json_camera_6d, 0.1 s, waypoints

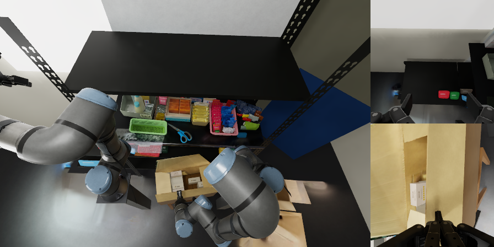R -35 445 1062, -10 -8 99, 12 99 9, 0. L -758 -178 786, -1 3 100, 100 1 1, 88. Camera 1015, 2 -51 -86
{"right": {"position": [-0.035, 0.445, 1.062], "rotation": [0.988, -0.126, 0.093, 0.118, 0.989, 0.088], "gripper": 0.000}, "left": {"position": [-0.758, -0.178, 0.786], "rotation": [0.008, -0.999, 0.032, 1.000, 0.008, 0.013], "gripper": 0.088}}

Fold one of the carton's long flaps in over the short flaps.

{"right": {"position": [-0.037, 0.437, 1.075], "rotation": [0.988, -0.125, 0.094, 0.120, 0.991, 0.064], "gripper": 0.000}, "left": {"position": [-0.758, -0.178, 0.786], "rotation": [0.008, -0.999, 0.032, 1.000, 0.008, 0.013], "gripper": 0.088}}
